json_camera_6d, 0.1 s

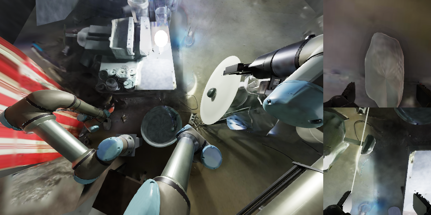R 323 -154 405, -2 -20 98, -100 -3 -2, 87. L -706 179 1098, 0 30 95, -98 17 -5, 88. Camera 1216, 0 -30 -95
{"right": {"position": [0.323, -0.154, 0.405], "rotation": [-0.029, 0.980, 0.197, -0.999, -0.025, -0.024], "gripper": 0.087}, "left": {"position": [-0.706, 0.179, 1.098], "rotation": [0.174, 0.940, -0.293, -0.985, 0.167, -0.050], "gripper": 0.088}}

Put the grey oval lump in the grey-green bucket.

{"right": {"position": [0.323, -0.154, 0.405], "rotation": [-0.029, 0.980, 0.197, -0.999, -0.025, -0.024], "gripper": 0.087}, "left": {"position": [-0.705, 0.183, 1.105], "rotation": [0.176, 0.940, -0.294, -0.984, 0.169, -0.050], "gripper": 0.088}}
